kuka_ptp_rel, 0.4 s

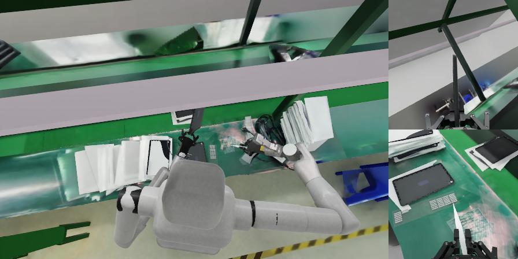R joints 19 83 -47 -104 46 -5 48, 340 -234 147, 22 78 -59, 97 -24 4, 10. L joints 33 13 27 -126 38 -13 21, 342 47 300, 86 -30 40, -11 -89 -43, 6. Camera -4 13 1210, 36 2 -93, 10 -99 2

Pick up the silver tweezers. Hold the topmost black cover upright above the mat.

R: PTP_REL {A1 -8.84, A2 2.84, A3 -7.93, A4 7.05, A5 -3.40, A6 -17.23, A7 -6.95}
R: GRIP(0.0)
L: PTP_REL {A1 1.77, A2 1.83, A3 0.74, A4 -0.91, A5 17.82, A6 10.24, A7 -0.77}
L: GRIP(0.0)
